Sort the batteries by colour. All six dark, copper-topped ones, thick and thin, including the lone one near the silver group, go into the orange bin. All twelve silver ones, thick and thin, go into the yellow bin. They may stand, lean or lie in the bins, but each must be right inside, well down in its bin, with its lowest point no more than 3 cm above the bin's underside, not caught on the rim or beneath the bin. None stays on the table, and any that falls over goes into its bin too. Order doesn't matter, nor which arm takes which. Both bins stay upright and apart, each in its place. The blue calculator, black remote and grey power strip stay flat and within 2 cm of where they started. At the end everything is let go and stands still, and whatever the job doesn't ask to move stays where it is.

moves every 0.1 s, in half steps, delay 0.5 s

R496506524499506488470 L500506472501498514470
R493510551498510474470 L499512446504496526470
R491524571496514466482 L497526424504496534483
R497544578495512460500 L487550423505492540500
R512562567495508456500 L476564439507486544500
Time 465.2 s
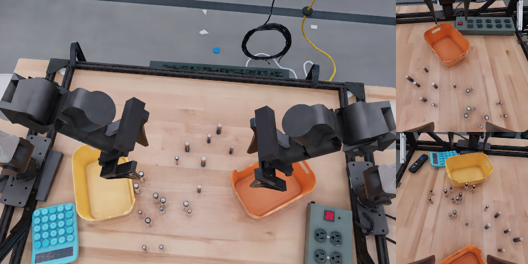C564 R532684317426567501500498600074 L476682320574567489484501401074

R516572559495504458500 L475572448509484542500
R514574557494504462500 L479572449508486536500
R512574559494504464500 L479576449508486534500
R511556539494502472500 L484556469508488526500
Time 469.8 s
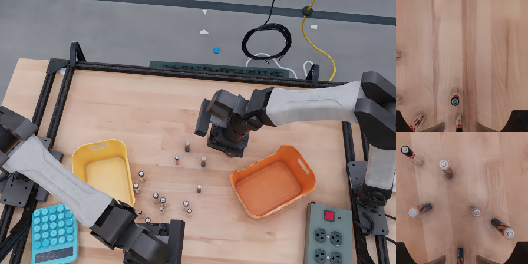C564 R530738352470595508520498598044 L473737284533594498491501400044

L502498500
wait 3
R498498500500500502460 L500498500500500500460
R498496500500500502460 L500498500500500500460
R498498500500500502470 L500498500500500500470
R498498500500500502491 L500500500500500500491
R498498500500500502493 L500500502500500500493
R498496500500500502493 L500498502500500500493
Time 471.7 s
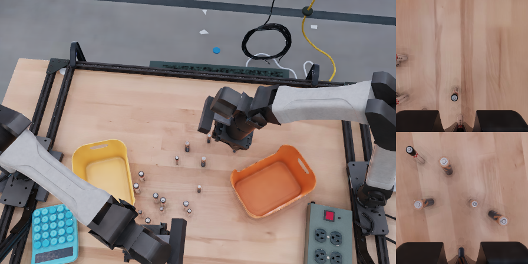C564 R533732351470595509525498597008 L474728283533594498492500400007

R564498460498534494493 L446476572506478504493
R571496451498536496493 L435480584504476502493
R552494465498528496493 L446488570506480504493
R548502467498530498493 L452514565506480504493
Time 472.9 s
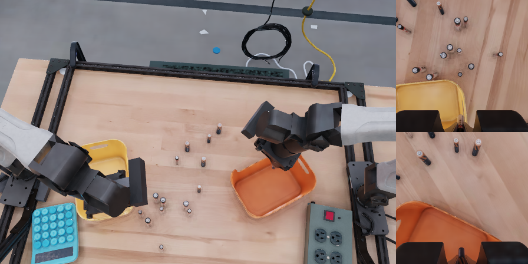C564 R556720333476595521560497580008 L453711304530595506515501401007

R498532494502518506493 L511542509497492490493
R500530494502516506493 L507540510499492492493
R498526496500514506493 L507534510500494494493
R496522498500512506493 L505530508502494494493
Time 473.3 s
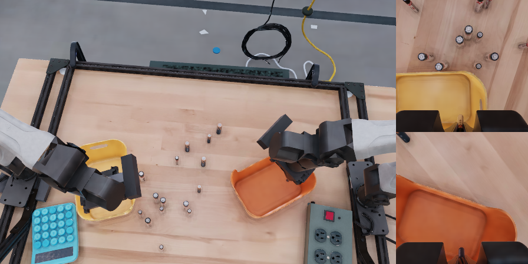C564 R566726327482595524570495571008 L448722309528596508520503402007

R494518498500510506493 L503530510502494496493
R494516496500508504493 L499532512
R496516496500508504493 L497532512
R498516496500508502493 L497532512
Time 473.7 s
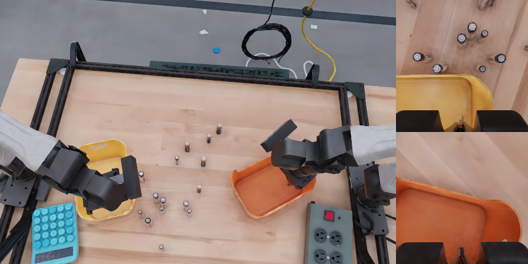C564 R567731326483595526574495567008 L448727309530595508522501402007

R500514498502506502493 L497528512
R500510498 L497522512
R498508498 L497516512
R498506498 L497514512
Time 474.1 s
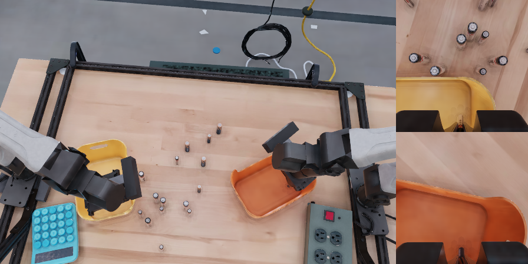C564 R568734326482595526577497564008 L449731309533594507523499403007

R498504500 L495514514504496502493
R498504500 L495514512
R500504500 L497508510
R500504498 L498504504
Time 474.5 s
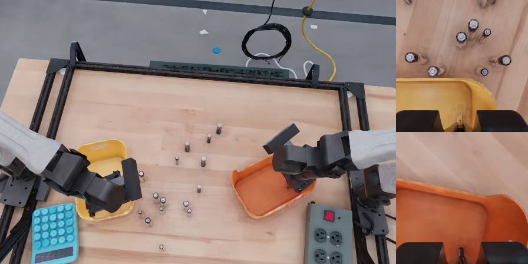C564 R568735326482595527578497563008 L449733309533594507523499403007

R502504498
hold
hold
hold
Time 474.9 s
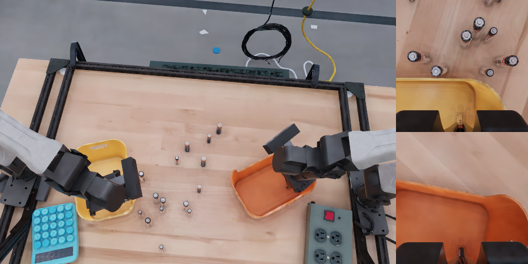C564 R567735326482594528578497562008 L449734310532594509525500403007

hold
R500498500498500498531 L500498500500500500527
R500498500500500500531 L500496500500500500527
R494462502500500500527 L500466500500500500524
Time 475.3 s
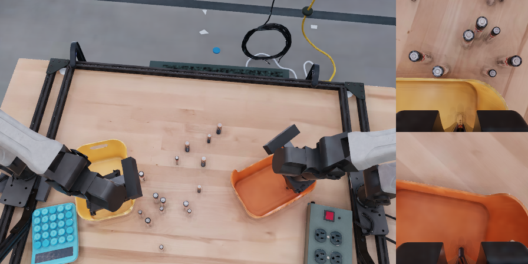C564 R568736326482594528579497561008 L449735311532594509525501403007

R488428505500500500505 L500438500
R461390513 L509398491
R437370518 L523370484
R418382527 L540372467
R414410534497498492500 L545390457
R424448533497498488500 L543432455505502510500
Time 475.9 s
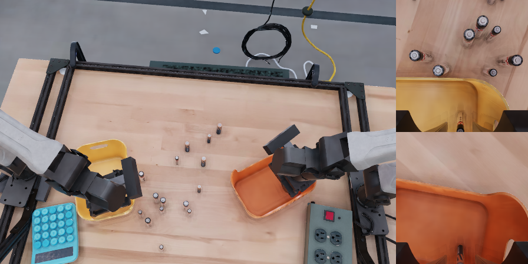C564 R568735326484595528579496561040 L448734311531594510525502403035

R434468528497496488500 L537466456505502512500
R439476524497496490500 L533484460507502514500
R459480517495496492500 L520486471505502510500
R451486519496496496500 L532490464
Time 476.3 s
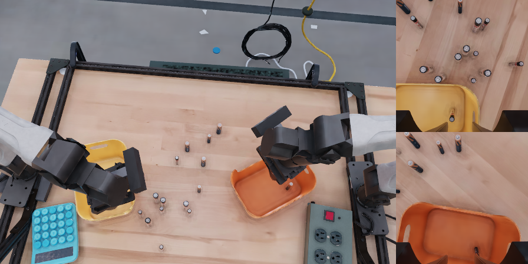C564 R553715328478593529580500561039 L456715307537593507526497403035

R445492522496496496500 L537496460
R428496527498496496500 L553502449
R437498522 L543504455
R441506522 L539514459
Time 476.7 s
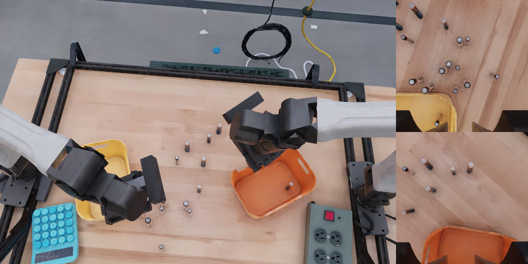C564 R540711333481594529580497560039 L465709300534594508526499403035

R441514522 L537522460
R430520527 L549530453
R441518524 L541526457
R453532521 L534538464
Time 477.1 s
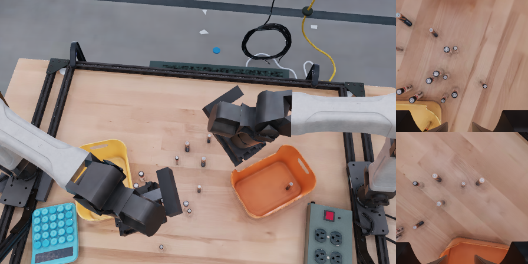C564 R529711336482594529580497560039 L473710294533594509526500403035

R459544519 L530546468
R453556519 L530556468
R455546517 L524552470
R467542514496498506500 L511552477
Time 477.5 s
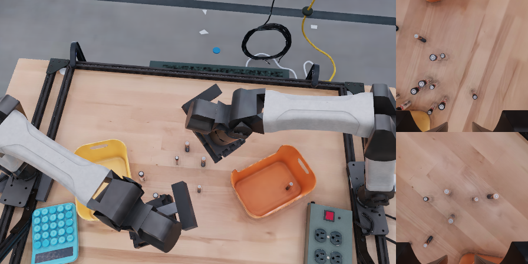C564 R518714339483594529580496560039 L479715289531595510526502403035

R477532512499498508500 L503548484
R485532511499498508500 L499544488
R493536508 L501542488
R497532508 L501536488
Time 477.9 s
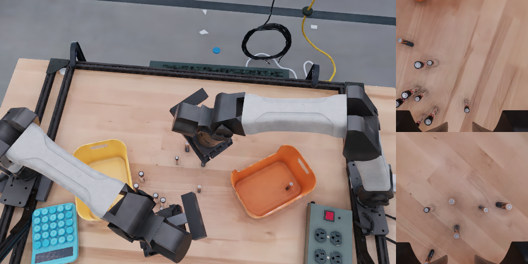C564 R513722341486595529579494560039 L484722286531595510526501403035

R493526508 L501530488
R495526508 L499526488
R497528508 L499526490
R500530506 L497526490
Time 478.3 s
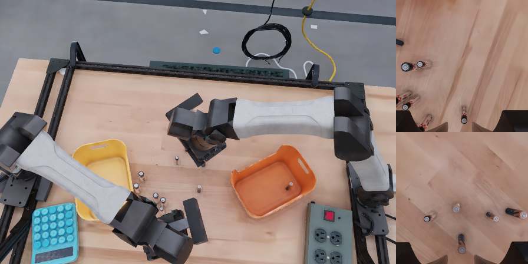C564 R510728342484595528580495560039 L484729285531594510526501403035

R500530506 L495528490
R500524506 L495524490
R500518506 L495518490
R500512506 L497514490
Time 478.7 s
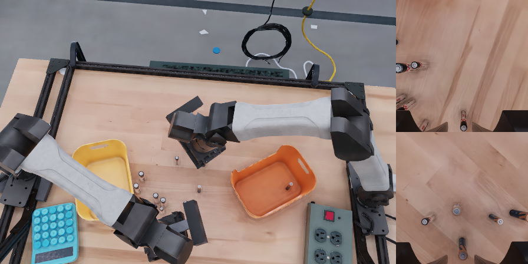C564 R510731342483594529580496560039 L484732285532594509526500403035

R502512506 L495510490
R502510506 L495510492
R502510506 L494510494
R502510506 L496506496
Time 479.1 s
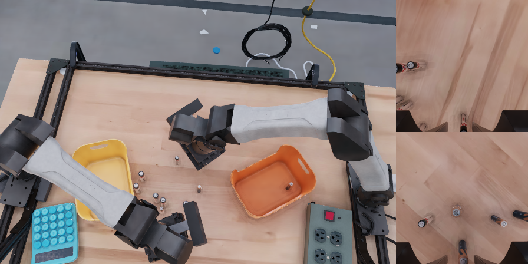C564 R510734342483594529580496560039 L484735285532594509526500403035

R502508504
hold
hold
hold
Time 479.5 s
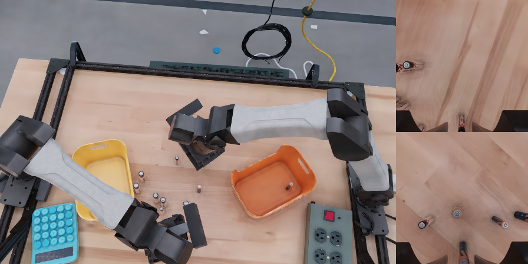C564 R509735342482594528579497561039 L484736284532594509525500403035

hold
R500498500500500500461 L500500500500500500466
R500498500500500500461 L500498500500500500466
R500498500500500500476 L500500500500500500480
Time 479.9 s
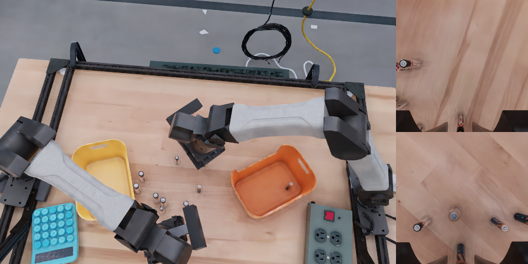C564 R510736343483595527579497561039 L484736284532594509525501403035

R500498500500500500489 L500500500500500500493
R502472498500500500489 L500468502500500500493
R504448498500502500489 L498436502500500500493
R511416491 L485398519
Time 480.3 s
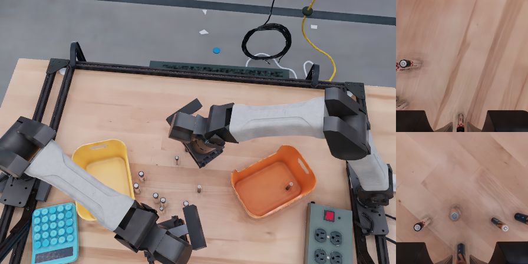C564 R510736343483595527579497561018 L484736284532594509525501403014

R515388485500504504490 L478364533
R530372472502506506490 L456356561
R546362461502510506490 L443362580498500494493
R553378454502510506490 L438398592
R555400450502510506490 L428438595
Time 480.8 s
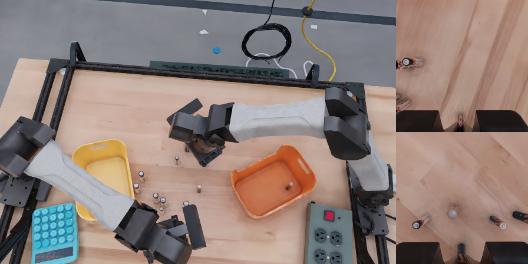C564 R511735343485595527579495561011 L483735284530595510525502403007

R557424452502510504490 L427466585503504508493
R548452469502510502490 L449478555500506506493
R552468469502512500490 L453478551498506504493
R556474464502512500490 L453478555496506500493
